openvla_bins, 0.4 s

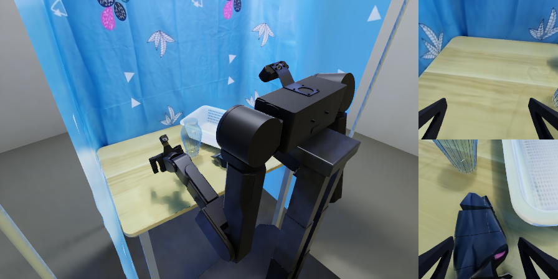R 120 44 1076, -59 38 72, 59 -40 70, 80. L -203 73 989, -58 -9 81, 78 -37 51, 99. Camera 739, 0 -83 -56

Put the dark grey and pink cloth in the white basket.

125 131 128 127 127 127 205 128 128 128 128 128 128 253
